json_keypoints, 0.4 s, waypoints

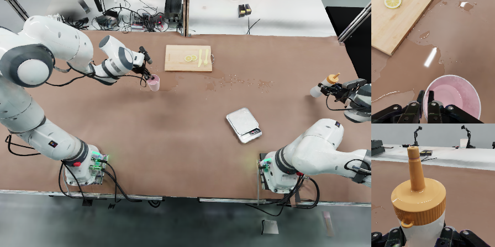R 463 -832 136, 84 31 -44, 34 -94 0, 43. L 473 199 126, 16 -45 -88, -87 -49 9, 6. Camera -231 -16 1026, 41 0 -91, 3 -100 2
{"right": {"points": [361.5, -869.2, 188.8, 452.0, -802.8, 136.0, 473.6, -862.0, 136.1]}, "left": {"points": [453.7, 252.6, 231.5, 461.4, 192.6, 126.9, 484.4, 205.5, 124.6]}}

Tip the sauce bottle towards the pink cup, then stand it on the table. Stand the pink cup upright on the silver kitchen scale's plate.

{"right": {"points": [353.7, -865.2, 196.1, 448.9, -817.0, 140.1, 457.1, -838.7, 140.1]}, "left": {"points": [448.4, 256.1, 237.5, 458.2, 197.0, 133.0, 475.8, 206.9, 131.0]}}
